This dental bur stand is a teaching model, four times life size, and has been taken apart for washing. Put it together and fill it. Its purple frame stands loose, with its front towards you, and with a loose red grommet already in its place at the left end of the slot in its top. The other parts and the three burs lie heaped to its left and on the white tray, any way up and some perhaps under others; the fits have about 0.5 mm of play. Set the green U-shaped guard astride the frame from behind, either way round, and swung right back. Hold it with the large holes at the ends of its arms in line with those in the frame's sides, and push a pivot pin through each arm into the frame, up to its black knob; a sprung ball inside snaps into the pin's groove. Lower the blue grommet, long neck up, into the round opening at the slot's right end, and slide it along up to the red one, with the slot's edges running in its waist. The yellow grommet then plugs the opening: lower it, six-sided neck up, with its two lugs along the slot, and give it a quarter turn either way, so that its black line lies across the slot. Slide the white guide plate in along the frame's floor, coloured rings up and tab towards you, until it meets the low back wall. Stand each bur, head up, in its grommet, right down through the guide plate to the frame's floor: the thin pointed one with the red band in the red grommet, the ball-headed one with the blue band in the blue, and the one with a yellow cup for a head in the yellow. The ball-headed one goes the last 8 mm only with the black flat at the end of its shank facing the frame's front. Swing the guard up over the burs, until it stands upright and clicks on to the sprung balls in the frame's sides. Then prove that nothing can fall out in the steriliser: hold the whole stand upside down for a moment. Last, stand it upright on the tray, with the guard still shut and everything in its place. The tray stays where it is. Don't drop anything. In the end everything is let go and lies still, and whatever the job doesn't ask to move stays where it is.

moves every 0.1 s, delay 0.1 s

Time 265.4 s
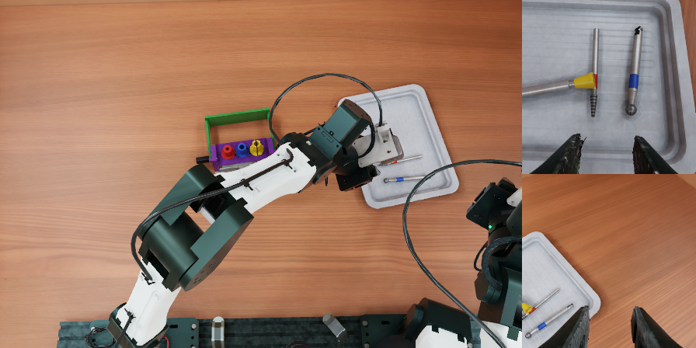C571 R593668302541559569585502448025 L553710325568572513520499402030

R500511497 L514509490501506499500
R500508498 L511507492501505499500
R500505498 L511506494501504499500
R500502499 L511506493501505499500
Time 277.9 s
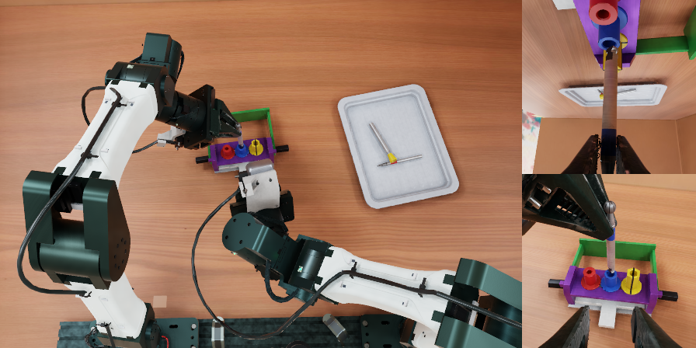C571 R490688314477541588597501525024 L484691335570571503498498600009

L500504500
L500505500
L500505500
L500506499497499501492
L500507499497499501492
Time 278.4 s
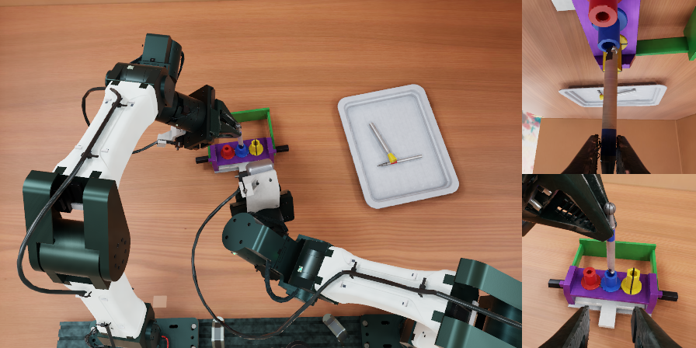C571 R490688314477541588597501525024 L484691335570571503497498600009

L500508499496499501492
L500509499496499501492
L500510500496500501492
L500510499496500501492
L500510500496499501492
L500510500496499501492
L500510499496499501492
L500510499496499501492
L500510500496500501492
L500509500496500501492
L500507500
hold
L500496501
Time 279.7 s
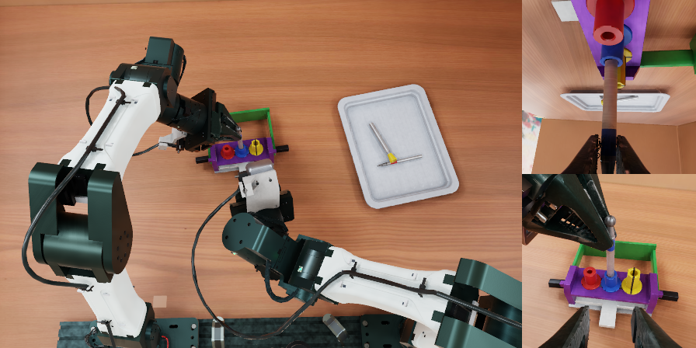C571 R490688314477541588597501525024 L484694335570571500497502600009

L500496501
L500496502
L500496502
L501496502
L501497502
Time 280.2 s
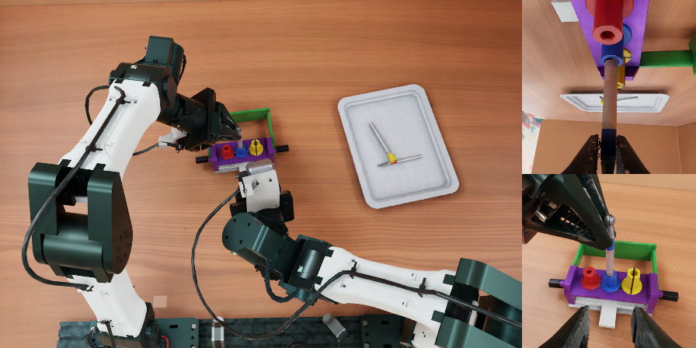C571 R490688314477541588597501525024 L484694335570572500497502600009

L501498501
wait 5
L501500500502501500492
L503501499503502500492
L503505498502502500492
L503508498502502501492
L502514497
L501520497
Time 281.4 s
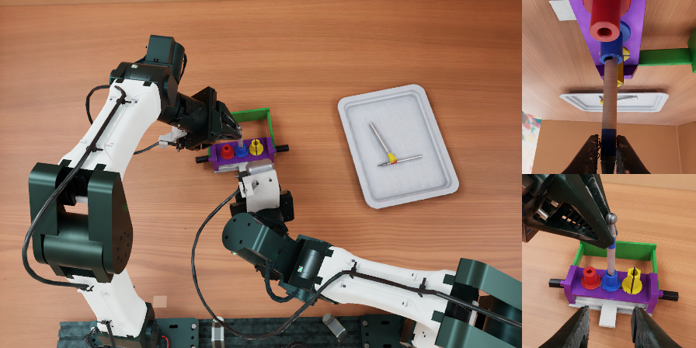C571 R490688314477541588597501525024 L484694336570572501498500600009

L500519495
L500520495
L500521495
L500523495
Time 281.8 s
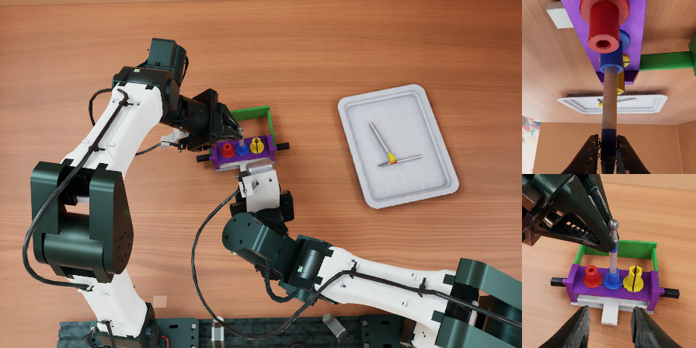C571 R490688314477541588597501525024 L484696336570572502498499600009

L499522495
L499523495
L499523495
L499525495
